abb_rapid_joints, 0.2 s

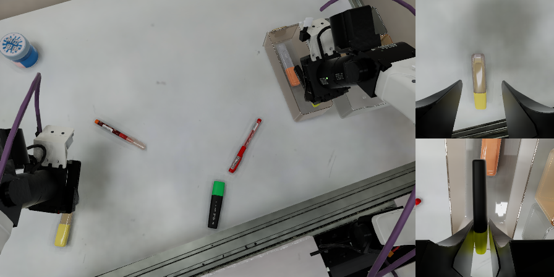R joints -5 93 61 -35 -8 -6, 333 -315 66, 38 10 -92, 6 -99 -8, 16. L joints -7 92 61 -45 6 21, 295 273 62, 22 -11 -97, -45 -89 0, 51. Camera 142 4 753, 24 -9 -97, -34 -94 0
T_ROB_R: MoveAbsJ [-5.1,93.0,60.6,-35.4,-8.1,-6.1], vmax, fine, tool0;
T_ROB_R: g_MoveTo 15.7;
T_ROB_L: MoveAbsJ [-7.2,92.5,61.3,-45.4,5.5,20.6], vmax, fine, tool0;
T_ROB_L: g_MoveTo 50.7;

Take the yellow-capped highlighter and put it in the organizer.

T_ROB_R: MoveAbsJ [-3.9,97.0,57.2,-26.3,-7.7,-6.6], vmax, fine, tool0;
T_ROB_R: g_MoveTo 0.0;
T_ROB_L: g_MoveTo 50.9;
